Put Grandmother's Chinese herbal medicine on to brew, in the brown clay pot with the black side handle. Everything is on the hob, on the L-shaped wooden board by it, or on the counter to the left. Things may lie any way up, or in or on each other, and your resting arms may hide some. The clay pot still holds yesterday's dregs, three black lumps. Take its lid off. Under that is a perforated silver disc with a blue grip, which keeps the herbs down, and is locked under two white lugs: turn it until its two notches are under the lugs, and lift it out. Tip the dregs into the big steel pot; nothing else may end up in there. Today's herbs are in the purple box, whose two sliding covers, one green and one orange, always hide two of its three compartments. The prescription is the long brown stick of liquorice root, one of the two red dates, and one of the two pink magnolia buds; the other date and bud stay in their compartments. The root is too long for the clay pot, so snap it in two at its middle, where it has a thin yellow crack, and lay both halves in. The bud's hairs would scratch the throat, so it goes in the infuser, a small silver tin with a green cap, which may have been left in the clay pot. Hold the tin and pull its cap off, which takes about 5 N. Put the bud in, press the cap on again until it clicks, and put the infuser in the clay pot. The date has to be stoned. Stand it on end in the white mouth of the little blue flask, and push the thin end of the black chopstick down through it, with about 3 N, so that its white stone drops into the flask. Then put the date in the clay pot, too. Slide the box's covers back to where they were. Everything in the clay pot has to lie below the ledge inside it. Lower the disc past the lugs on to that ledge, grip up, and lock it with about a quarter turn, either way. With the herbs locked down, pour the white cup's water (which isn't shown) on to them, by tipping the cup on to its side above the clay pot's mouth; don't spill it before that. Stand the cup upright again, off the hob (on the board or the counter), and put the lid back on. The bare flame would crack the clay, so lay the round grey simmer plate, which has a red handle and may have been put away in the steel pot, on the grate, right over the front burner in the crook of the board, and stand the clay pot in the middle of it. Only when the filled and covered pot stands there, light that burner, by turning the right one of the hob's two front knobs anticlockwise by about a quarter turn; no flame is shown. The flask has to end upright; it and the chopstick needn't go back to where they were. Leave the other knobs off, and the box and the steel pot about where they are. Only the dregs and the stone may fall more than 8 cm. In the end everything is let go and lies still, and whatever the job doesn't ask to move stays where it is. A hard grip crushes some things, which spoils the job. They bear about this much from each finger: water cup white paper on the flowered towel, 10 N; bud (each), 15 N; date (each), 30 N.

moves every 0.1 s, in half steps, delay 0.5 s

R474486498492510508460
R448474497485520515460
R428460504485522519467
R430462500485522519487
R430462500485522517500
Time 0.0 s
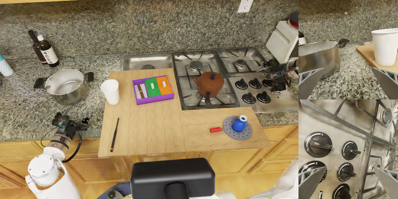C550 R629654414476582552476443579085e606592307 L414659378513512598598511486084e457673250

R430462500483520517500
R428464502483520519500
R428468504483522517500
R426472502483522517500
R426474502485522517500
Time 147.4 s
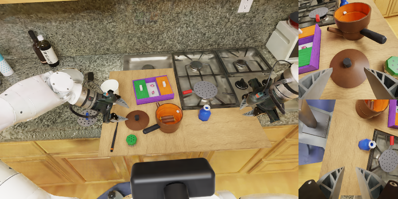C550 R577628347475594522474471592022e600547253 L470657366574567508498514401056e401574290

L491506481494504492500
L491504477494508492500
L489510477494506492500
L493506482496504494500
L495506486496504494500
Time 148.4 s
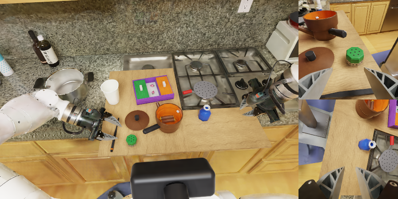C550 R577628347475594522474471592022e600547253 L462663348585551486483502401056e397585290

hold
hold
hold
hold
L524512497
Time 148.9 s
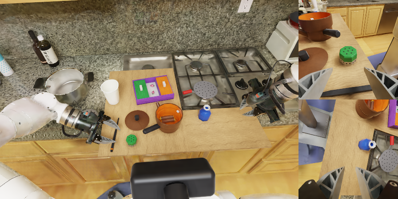C550 R577628347475594522474471592022e600547253 L461664345586548482480500402056e397587291

L544522495
L541520490498504500500
L531518490
L528516494
L525514491
L520512493
L512510493
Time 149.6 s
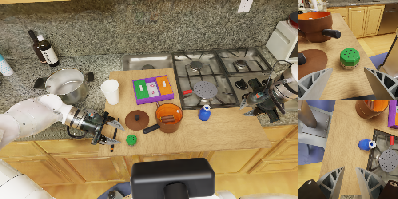C550 R577628347475594522474471592022e600547253 L466666344586547482479501402056e397587292

L510510493
L510510495
L512510495
L512510495
L512510495
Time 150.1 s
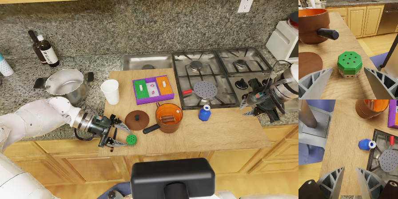C550 R577628347475594522474471592022e600547253 L472669343586547481479501402056e399587294

L506506496
L500504496
L498502498500500500494
L500502498500500500494
L500504498500500500488
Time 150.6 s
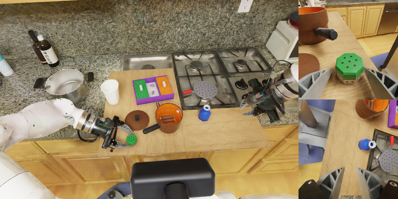C550 R577628347475594522474471592022e600547253 L475671343586547481479501402056e399588295

L498504498500500500488
L498502498498500500488
L500500500500500500488
L500500500500500500488
L500500500500500500494
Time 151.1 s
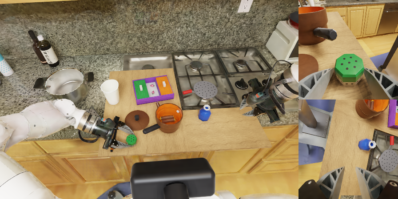C550 R577628347475594522474471592022e600547253 L476671342586547481478501402050e399588295

L500500500500500500494
L500500500500500500494
L500500500500500500504
hold
hold
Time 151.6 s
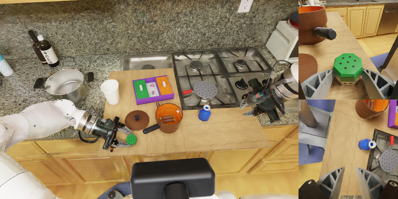C550 R577628347475594522474471592022e600547253 L476672342586547481478501402042e399588295

R470504498498504500536
R440508496496508500536
R426510494494508500523
R458508494494504500505
R458510494494504500500
R440510496494510500500
R428512494494508500500
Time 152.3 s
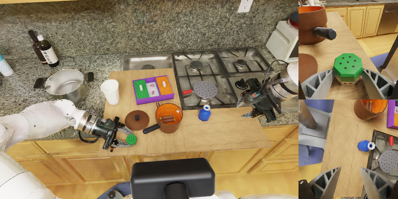C550 R573628347475594522477472593044e599546253 L476672342586547481478501402042e399588295

R458510494496504498500
R458510496496506498500
R440508496494508500500
R430512494492508500500
R460510496494506498500
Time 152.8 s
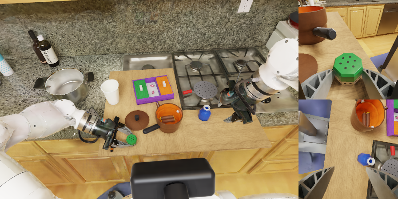C550 R558630346476595520484476596058e594542257 L476672342586547481478501402042e399588295

R460512496496504498500
R442514497496508500500
R430516494494508500500
R460514496494506498500
R462516498494506498500
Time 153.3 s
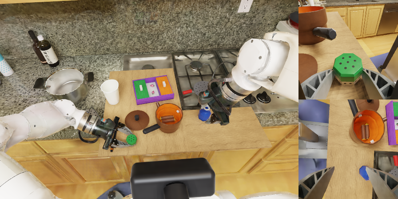C550 R544631345477596517490480597058e587538263 L476672342586547481478501402042e399588295

R444518499496508500500
R432522496494508500500
R462516498496506500500
R462520498496506500500
R444526497494508500500
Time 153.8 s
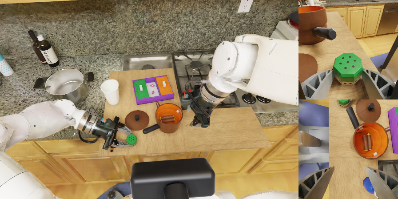C550 R530634345478596515496484599058e580535269 L476672342586547481478501402042e399588295

R434530496494508500500
R462522498496506498500e478504529
R462522498496504498500e478506531
R444526499496508502500
R434532496494508502500
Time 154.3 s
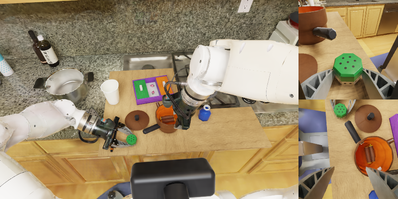C550 R515639344477597512504489599058e571534276 L476672342586547481478501402042e399588295

R462522496496504500500
R462522498496506498500
R446526499496510500500
R438532496494508500500
R462524496496504500500
